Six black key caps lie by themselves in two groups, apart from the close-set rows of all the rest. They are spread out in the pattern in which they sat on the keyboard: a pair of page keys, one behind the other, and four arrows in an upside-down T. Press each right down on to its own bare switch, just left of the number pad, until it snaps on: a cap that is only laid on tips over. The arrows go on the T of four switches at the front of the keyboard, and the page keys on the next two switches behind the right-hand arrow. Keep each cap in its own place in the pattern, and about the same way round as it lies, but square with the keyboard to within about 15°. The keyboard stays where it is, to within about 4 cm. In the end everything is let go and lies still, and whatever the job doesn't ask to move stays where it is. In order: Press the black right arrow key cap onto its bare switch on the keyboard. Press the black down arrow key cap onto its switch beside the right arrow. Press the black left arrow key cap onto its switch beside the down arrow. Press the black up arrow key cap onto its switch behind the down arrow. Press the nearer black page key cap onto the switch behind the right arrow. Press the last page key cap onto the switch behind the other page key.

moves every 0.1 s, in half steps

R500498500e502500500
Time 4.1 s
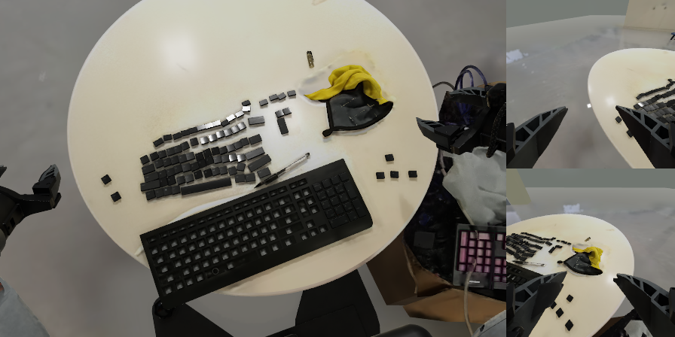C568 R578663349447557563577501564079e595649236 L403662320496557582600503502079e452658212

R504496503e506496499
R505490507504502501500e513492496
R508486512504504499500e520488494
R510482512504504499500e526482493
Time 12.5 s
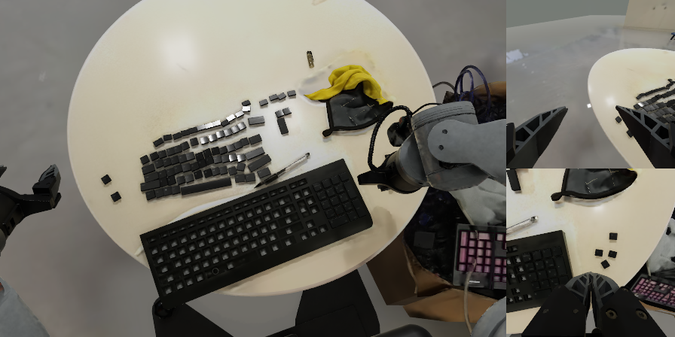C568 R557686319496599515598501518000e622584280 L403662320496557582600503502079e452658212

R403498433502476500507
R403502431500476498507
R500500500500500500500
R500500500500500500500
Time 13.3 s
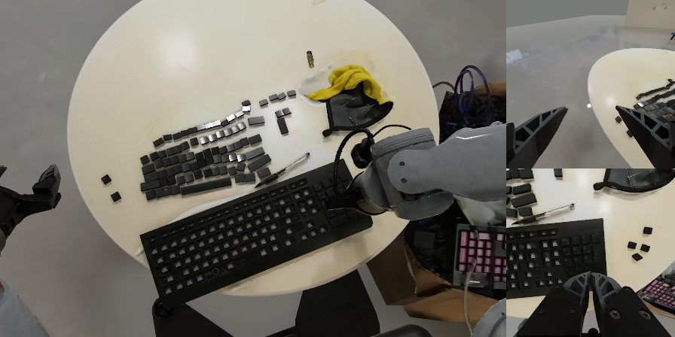C568 R544685311495599516597501526004e614579292 L403662320496557582600503502079e452658212

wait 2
R506500503500488500500
R509500506500478500500
R513502515500464498500
R517502519500452498500
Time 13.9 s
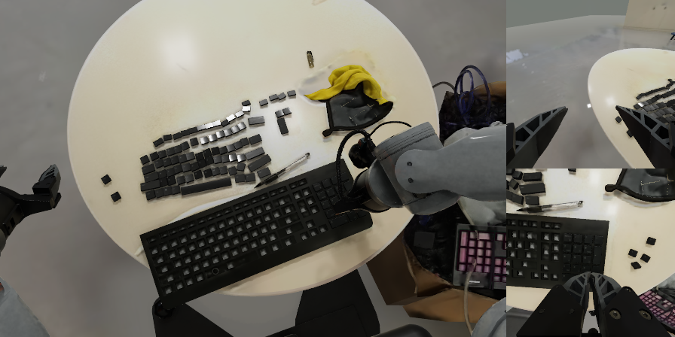C568 R546686312492599514588500547004e616580289 L403662320496557582600503502079e452658212

R524502523500444498500
R526504523500440498500
R528504526500438498500
R528504524500438498500
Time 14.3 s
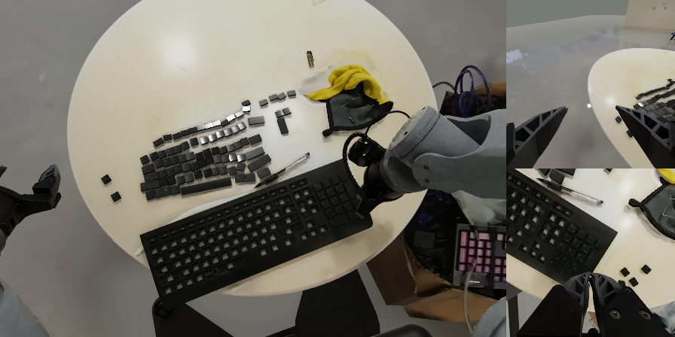C568 R550687316488599510562499578004e619581285 L403662320496557582600503502079e452658212

R528506524500440498500
R526506523500438498500e485462515
R528506526501436496500e470446529
R533504529501434494500
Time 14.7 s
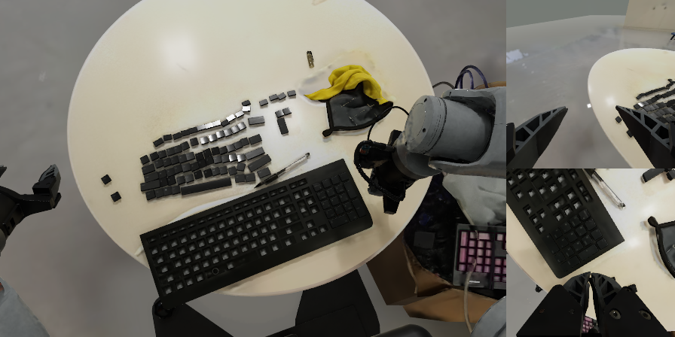C568 R555688320485599503514499599004e616574287 L403662320496557582600503502079e452658212

R530508526501436496500
R532510524501436496500
R531512520501436496500
R531514520501436494500
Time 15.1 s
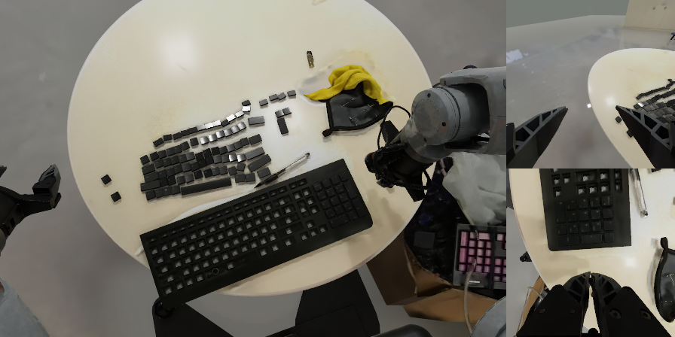C568 R560690325486599497467498594004e609567293 L403662320496557582600503502079e452658212

R524518513499442494500
R520520510499450496500
R513516505498464498500
R510514502498474498500
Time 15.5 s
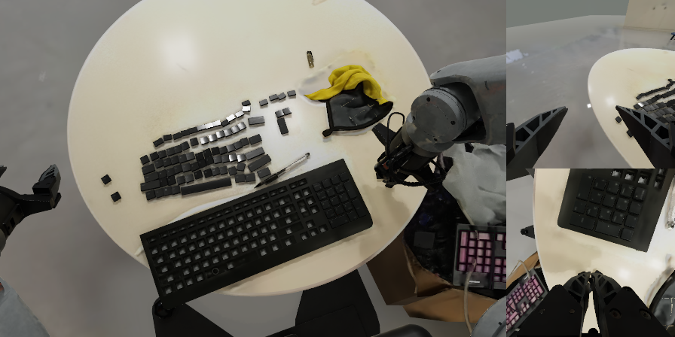C568 R563693327490599493438499579004e604566298 L403662320496557582600503502079e452658212

R506510499500484498500
R502506500500490498500
R500504498
R503506496
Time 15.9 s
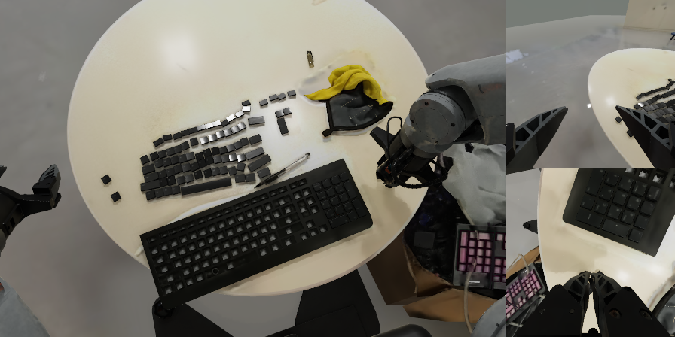C568 R564695327491599492434500575004e602566299 L403662320496557582600503502079e452658212

R505504493
R508502489
R509500487
R508500489
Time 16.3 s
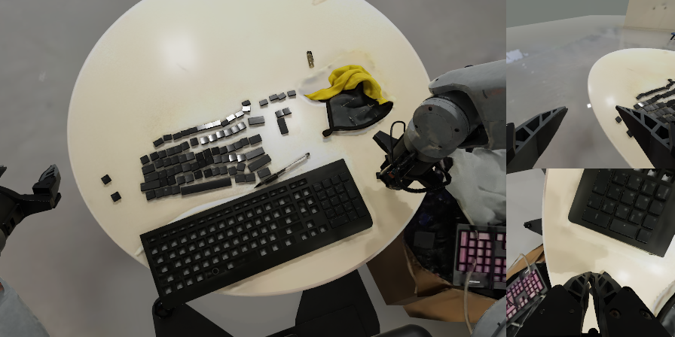C568 R565695325491599492433500575004e604566298 L403662320496557582600503502079e452658212

R510500490
R510500490
R505490495
R500482498
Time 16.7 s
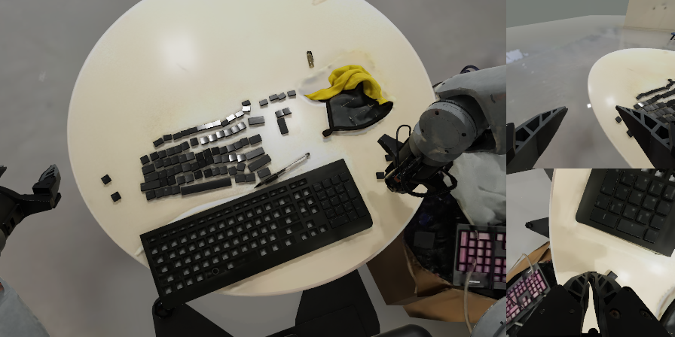C568 R567694323491599492433500575004e605565296 L403662320496557582600503502079e452658212

R503474507
R510470512
R512474514
R510478514
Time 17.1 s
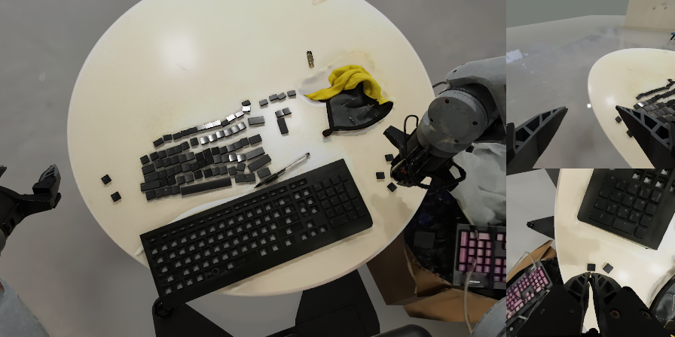C568 R569689325491599492433500574004e607563294 L403662320496557582600503502079e452658212

R505488507
R503496505
hold
hold
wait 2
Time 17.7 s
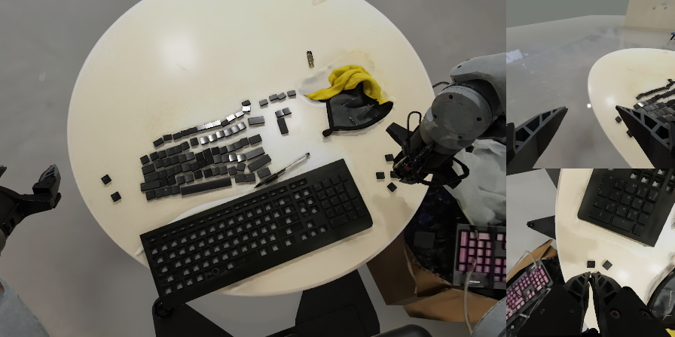C568 R569688325491599492433500575004e607562293 L403662320496557582600503502079e452658212

R498506498500500500522
R496512497500502500522
R493520495500502500513
R491524492
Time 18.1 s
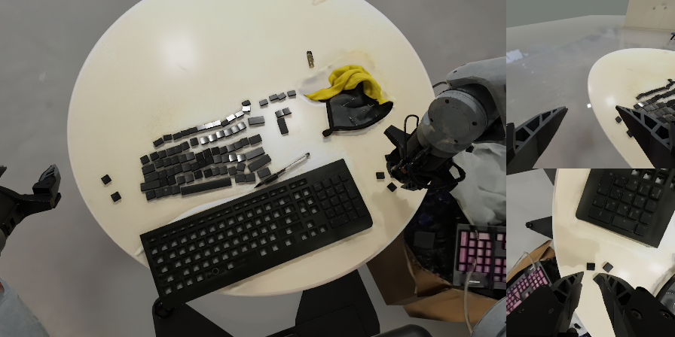C568 R569691325491599492434500575025e606564294 L403662320496557582600503502079e452658212

R492524490
R491524492500502500500
R493520495
R495516493
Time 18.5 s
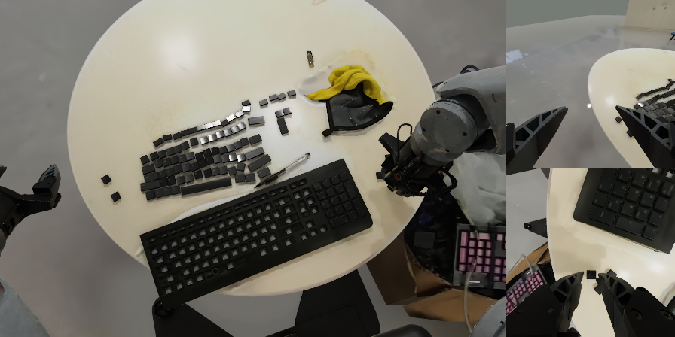C568 R567695323491599492435500576025e605566296 L403662320496557582600503502079e452658212

R496510497
R496508499
R498504502
hold
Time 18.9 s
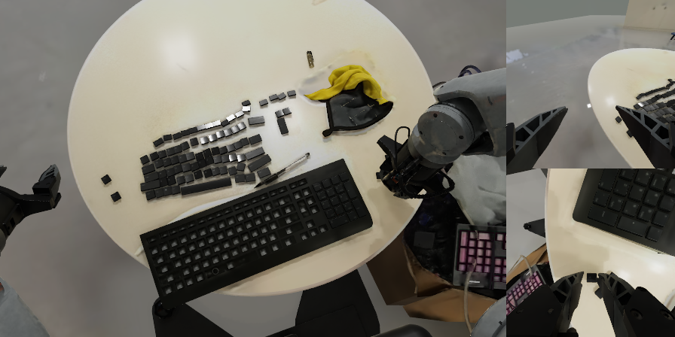C568 R567697323491599492435500576025e605567297 L403662320496557582600503502079e452658212

hold
hold
R498500500500500500482
R498500500500500500482
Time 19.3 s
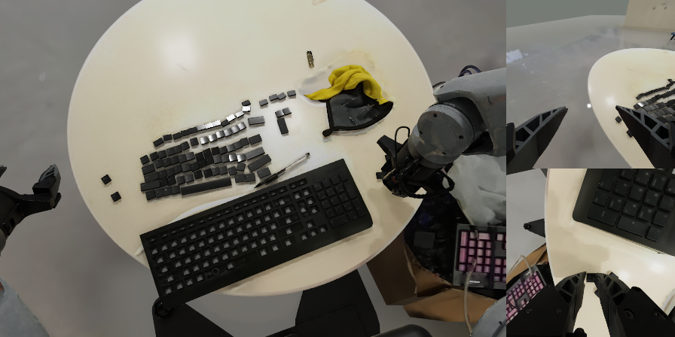C568 R567697323491599492435500576015e605567297 L403662320496557582600503502079e452658212

R498500500500500500491
R498500500500498500495
R498500500500498500495
R500500500500500500495
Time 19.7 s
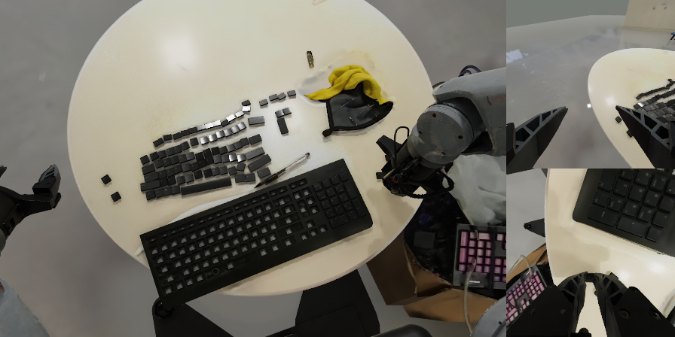C568 R567697323491599492435500576013e605567297 L403662320496557582600503502079e452658212

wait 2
R500494500500506502490
R498490500500510502490
R495482495500522500490
R489474492500532500490
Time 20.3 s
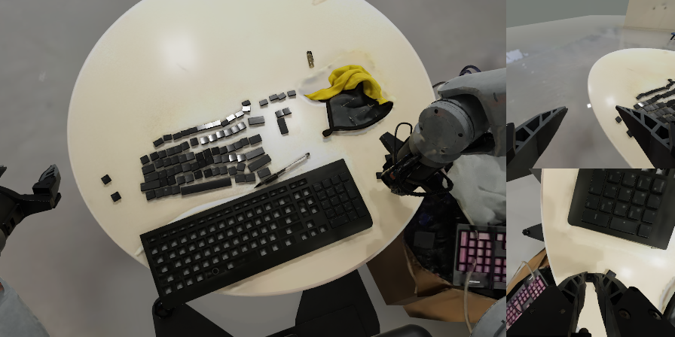C568 R566694323490599494445500583013e607566295 L403662320496557582600503502079e452658212

R476470485502540502490
R469470482501546504490
R462476476501550504490
R459480478501550504490
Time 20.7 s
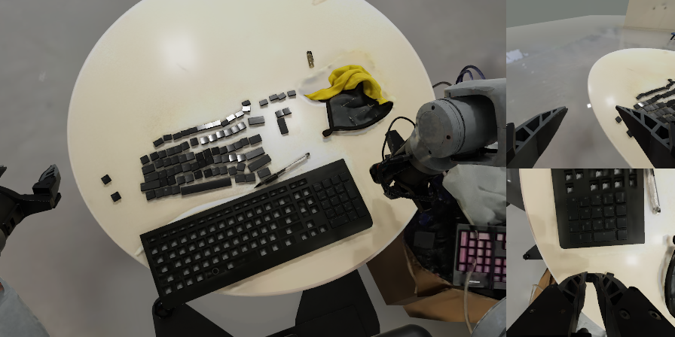C568 R561689319488599498477499597013e613568289 L403662320496557582600503502079e452658212

R456484475501548504490
R456486475501548504490
R455490471499548504490
R455492471499548504490
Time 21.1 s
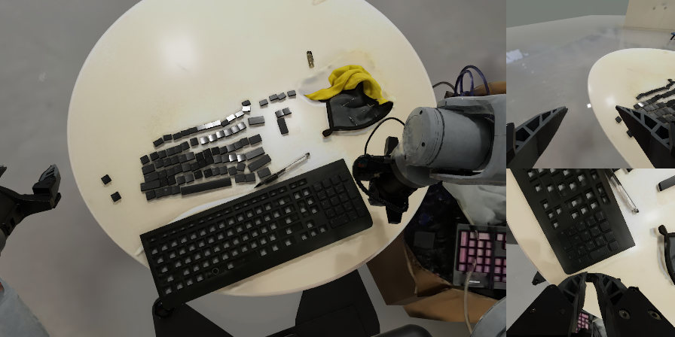C568 R554687316487599504509497600013e617574286 L403662320496557582600503502079e452658212

R455496471499548504490
R457498469499548504490e493516513
R459500468499546504490e483504525
R461500470500546502490
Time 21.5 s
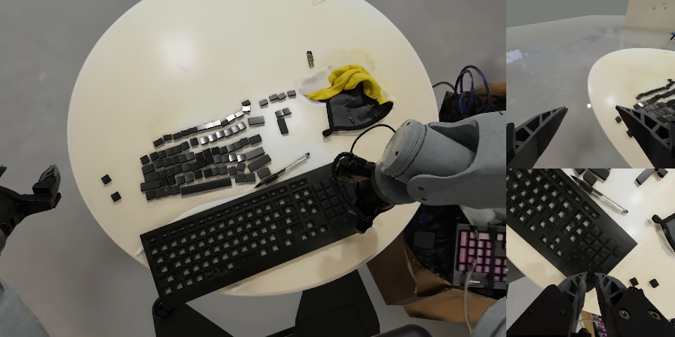C568 R544686310487599510549498587013e616578289 L403662320496557582600503502079e452658212

R459502470500546502490
R459504468500546502490
R459506468500546502490
R461508468500546500490
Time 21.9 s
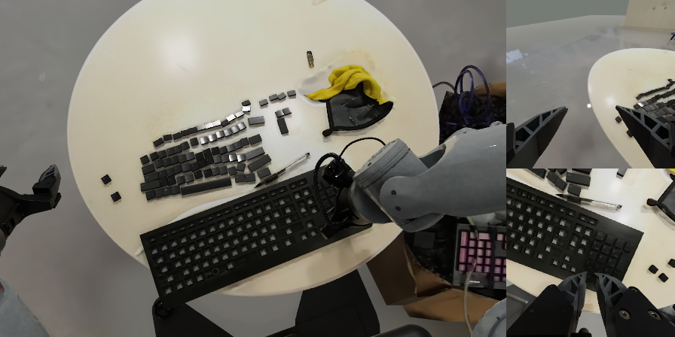C568 R537686306490598515577498563013e608578297 L403662320496557582600503502079e452658212

R465510471498540500490
R468512474498534502490e440492546
R477512483500526502490e446486537
R488510490502518500490
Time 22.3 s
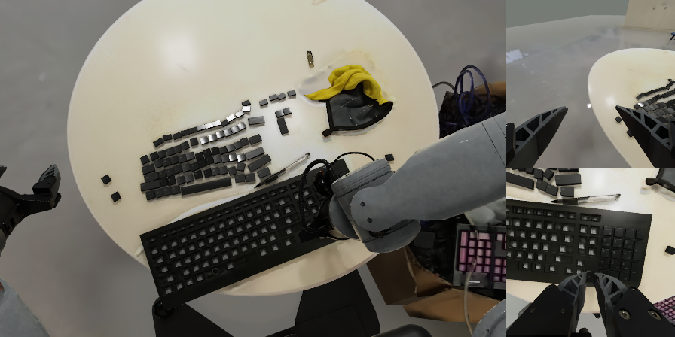C568 R531688302492598517590500543013e598578305 L403662320496557582600503502079e452658212

R493508495500512500490
R497508493498508500490e471488515
R498506500e475484512
R501502504
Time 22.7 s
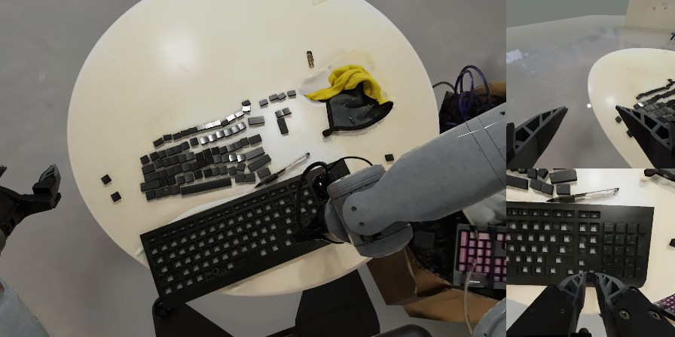C568 R530690301493598517592500538013e594577307 L403662320496557582600503502079e452658212

hold
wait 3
R502502500
R506506501
R504504501
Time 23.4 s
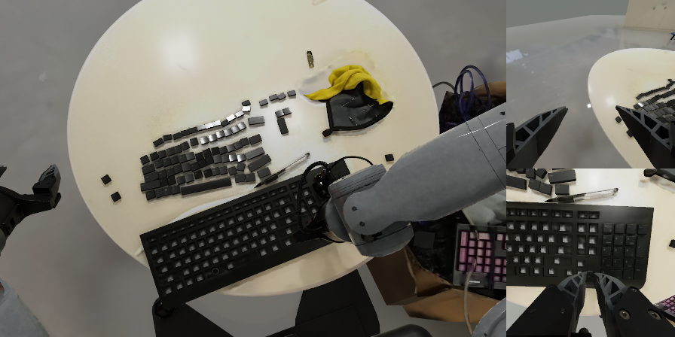C568 R531690301493598517592500538013e594576307 L403662320496557582600503502079e452658212

R504504499e480482506
R502506498e476480510
R503508505
R502508502
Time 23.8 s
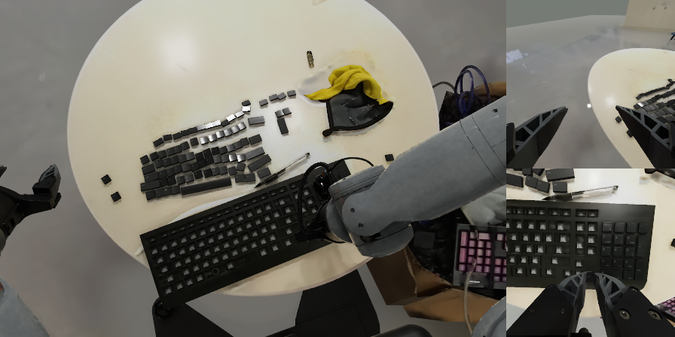C568 R531691301493598517592500538013e591574308 L403662320496557582600503502079e452658212

R500510500
R500510498e478492508
R500510498e474488509
R502506498
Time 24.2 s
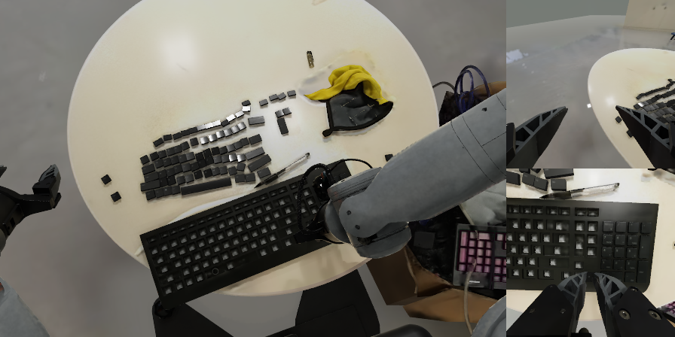C568 R531693301493598517592500538013e588573310 L403662320496557582600503502079e452658212

R502506500
R500500500
hold
hold
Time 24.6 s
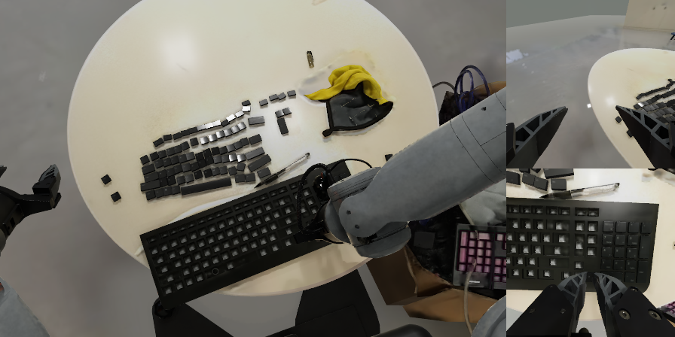C568 R531693301493598517592500538013e587573310 L403662320496557582600503502079e452658212

hold
R500502500
R500504500
R500504500
R500500500
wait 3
R500498500500500500514
hold
R500488500
R500480498500500500491
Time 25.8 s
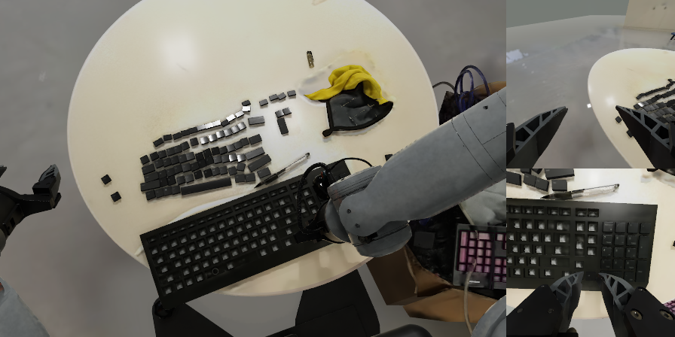C568 R531692301493598517592500538025e588572309 L403662320496557582600503502079e452658212

R518468512500508500490e526468479
R534458523498514500494e550464463
R564458549498524500500
R585462565500530502500
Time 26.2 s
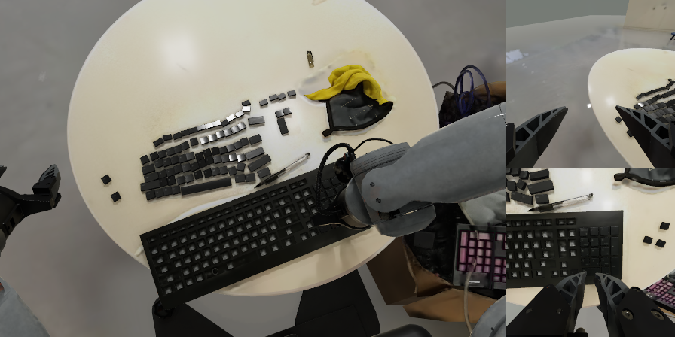C568 R541685306496599514596500528016e599566301 L403662320496557582600503502079e452658212

R601474578500536502500
R606484583498538502500
R595498577498534500500
R583506567500528500500
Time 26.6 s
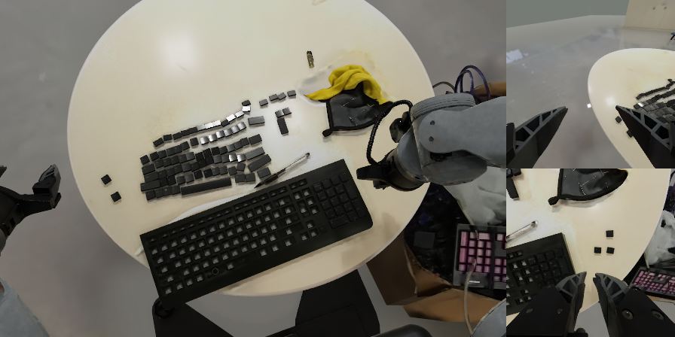C568 R561683321500599513600500506016e615568287 L403662320496557582600503502079e452658212

R560516548500520500500e527528475
R544524537500518500500e514526490
R523524519498512502500
R511522508498508500500
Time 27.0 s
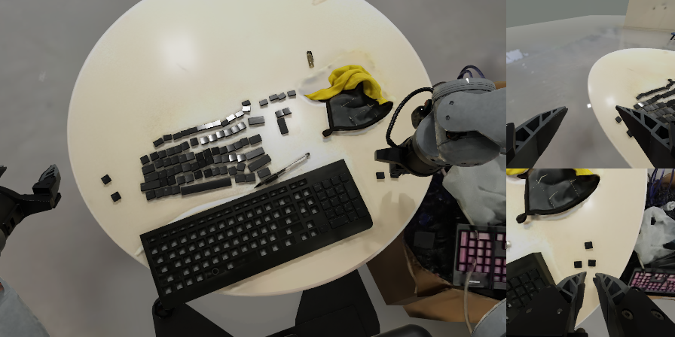C568 R569687327501599512600500495016e617571285 L403662320496557582600503502079e452658212

R504512503
R500504500
R500500500
hold
R499516506500500502509
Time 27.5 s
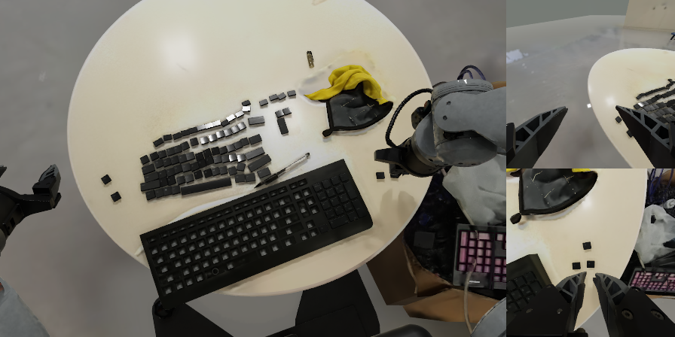C568 R569688327501599512600500494018e616572287 L403662320496557582600503502079e452658212

R499534514502500502509
R504538513500498498506
R504536509
R502524509
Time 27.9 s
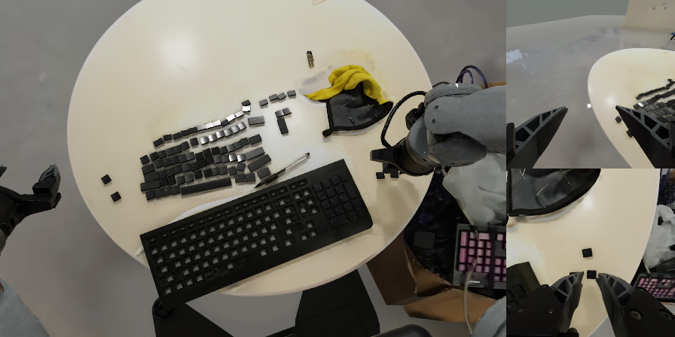C568 R569694330500599512600500495025e613573291 L403662320496557582600503502079e452658212

R503518505
R500508502
hold
hold
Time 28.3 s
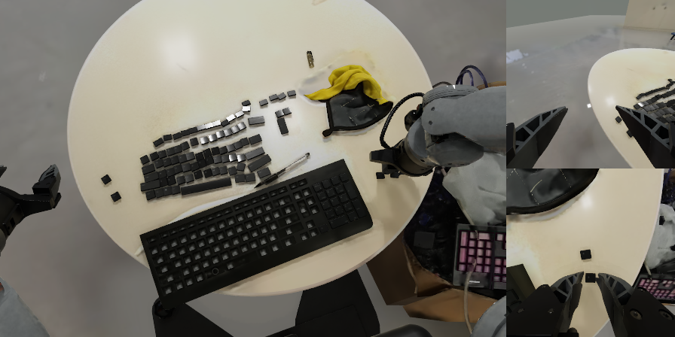C568 R569696331501599512600500495025e612573293 L403662320496557582600503502079e452658212

hold
R498500500500500500483
R500500500500500500483
R500500500500500500491
